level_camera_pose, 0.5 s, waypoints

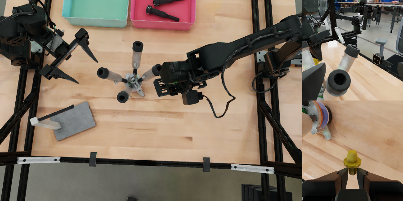R 74 793 189, -34 93 -17, 89 37 27, 12. L -194 667 225, 77 14 -62, -63 0 -78, 79. Camera 884, 0 98 20, 100 0 0
R519698297466593483589537527012 L452667306577514438437500422079

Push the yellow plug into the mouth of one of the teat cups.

R504680276457572445590541483000 L451667306577514438437500422080
